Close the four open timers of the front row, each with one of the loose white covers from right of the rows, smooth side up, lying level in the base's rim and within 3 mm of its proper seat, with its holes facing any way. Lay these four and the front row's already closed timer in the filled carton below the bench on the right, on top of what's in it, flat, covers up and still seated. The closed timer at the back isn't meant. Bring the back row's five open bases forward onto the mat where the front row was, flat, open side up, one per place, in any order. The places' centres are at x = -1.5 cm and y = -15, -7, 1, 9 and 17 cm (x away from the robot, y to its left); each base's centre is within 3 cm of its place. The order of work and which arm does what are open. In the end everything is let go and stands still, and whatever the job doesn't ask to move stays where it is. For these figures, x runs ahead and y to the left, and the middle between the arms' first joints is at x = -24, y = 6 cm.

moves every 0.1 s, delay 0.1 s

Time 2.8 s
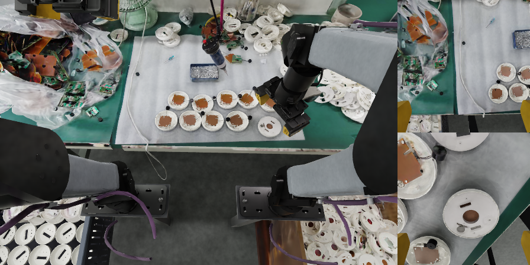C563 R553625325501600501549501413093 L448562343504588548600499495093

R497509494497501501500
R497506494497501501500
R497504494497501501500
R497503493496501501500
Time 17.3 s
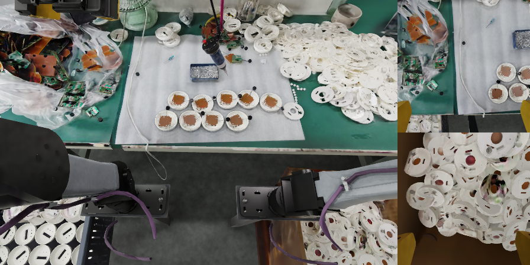C563 R630648266500600499508499400083 L448562343504588548600499495093

R453446524500507501500
R451446524500507501500
R446447527501507502500
R443449530501507503500
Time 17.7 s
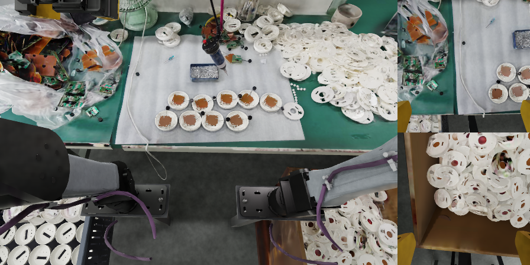C563 R620632274502600499504499400083 L448562343504588548600499495093

R445460531500507504500
R448471531500507504500
R456481523500506505500
R459487524500506504500
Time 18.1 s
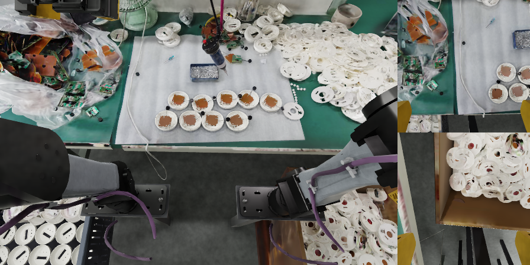C563 R608622285501600500503500400083 L448562343504588548600499495093

R462489527500506503500
R468492523500504501500
R470494523500505501500
R470496526500505500500
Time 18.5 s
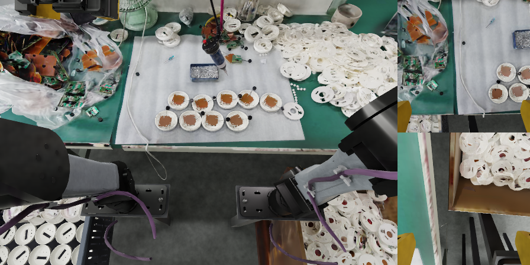C563 R601620294499600499501499400083 L448562343504588548600499495093

R474496520500505500500
R473497522500504500500
R474498524500506500500
R477498520500504500500
